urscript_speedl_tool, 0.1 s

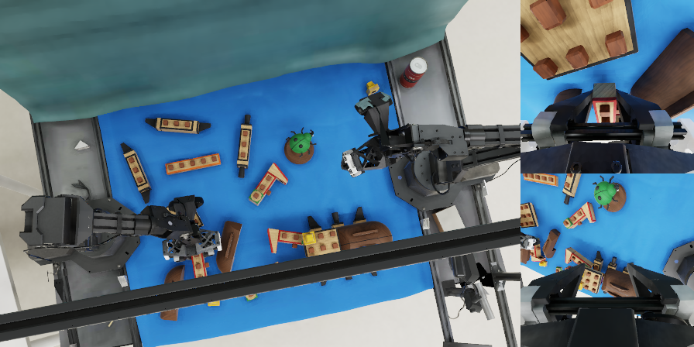R 226 1123 264, -34 94 0, 86 32 39, 66. L -181 1364 58, 4 96 -26, 99 0 17, 31. Camera 1399, 0 98 21, 100 0 0

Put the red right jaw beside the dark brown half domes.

speedl(in_tool([0.005, 0.005, 0.003, -0.04, 0.02, 0.00]), a=5) # right
rq_move(4) # right
speedl(in_tool([0.005, 0.000, 0.002, 0.00, 0.00, 0.00]), a=5) # left
rq_move(255) # left
